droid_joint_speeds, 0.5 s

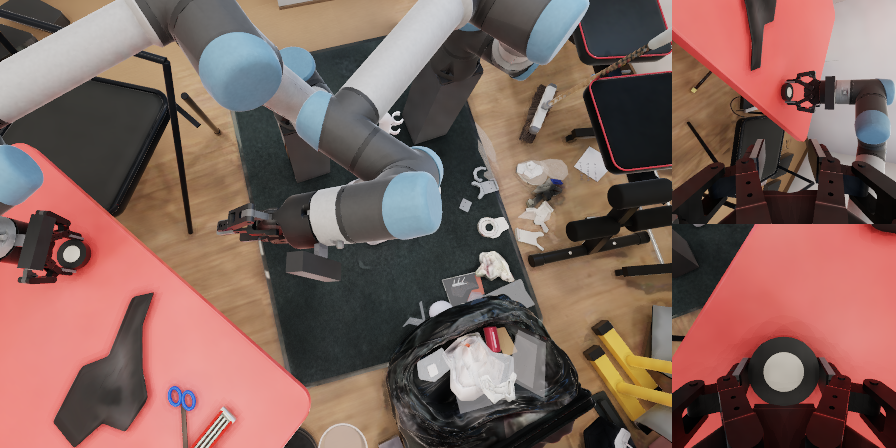R joints -255 -68 68 -82 -83 -141, 317 -806 753, 8 16 -98, 91 -42 1, 57. L joints -235 -57 49 -126 -134 -51, 439 -439 968, -27 -81 -52, -23 -47 85, 40. Camera 604 -340 1583, -20 7 -98, 33 95 0

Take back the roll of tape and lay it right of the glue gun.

[0.00, 0.00, 0.01, -0.01, 0.00, 0.00, 0.58, 0.00, 0.00, 0.00, 0.00, 0.00, 0.00, 0.53]
